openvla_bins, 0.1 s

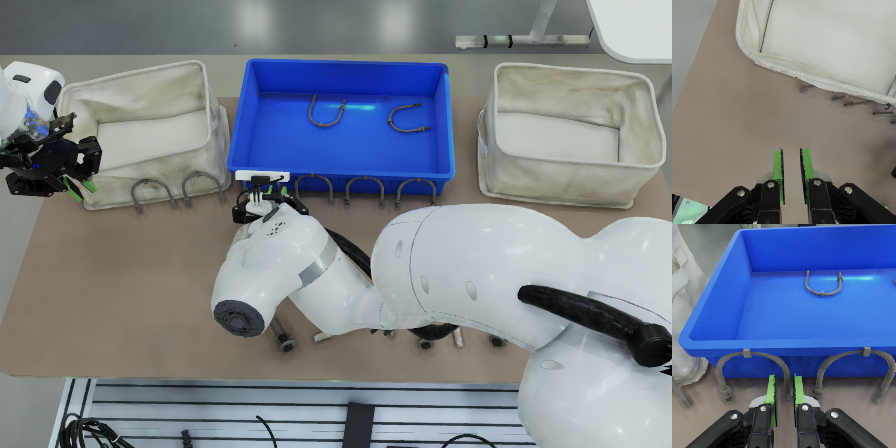R -108 -55 965, 5 -54 84, 100 3 -4, 16. L -389 -58 806, 2 30 95, 88 -46 13, 17. Camera 853, -2 -49 -87

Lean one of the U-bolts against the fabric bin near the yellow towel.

126 119 116 126 129 126 51 128 128 128 128 128 128 51
